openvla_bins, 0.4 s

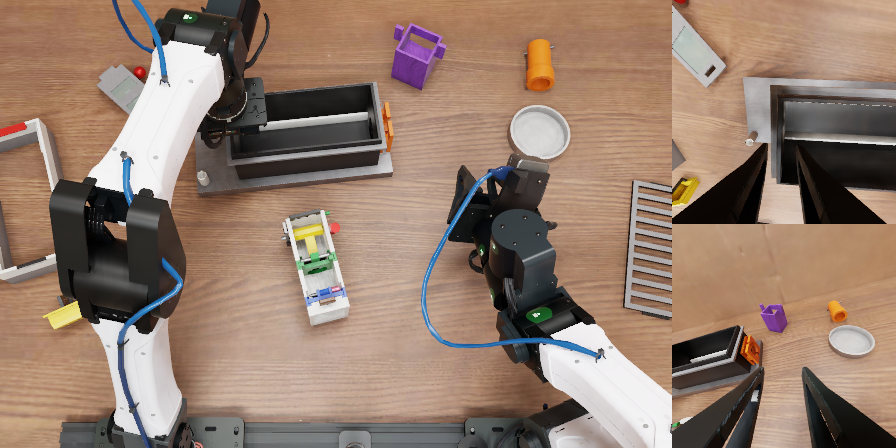R 189 -63 812, -10 -76 65, 96 9 25, 40. L -147 -136 866, -6 22 97, 99 -12 9, 30. Camera 895, 1 -31 -95

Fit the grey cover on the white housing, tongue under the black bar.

128 128 128 128 128 128 108 131 117 116 135 131 129 234
